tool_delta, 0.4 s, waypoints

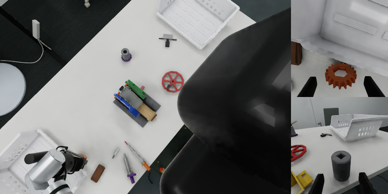R 406 874 230, -45 17 88, 89 0 46, 62. L -331 866 -135, 8 100 -3, -93 8 35, 80. Camera 932, 0 98 19, 100 0 0

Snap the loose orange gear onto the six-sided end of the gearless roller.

R499501542497499500501 L498501532500500500501
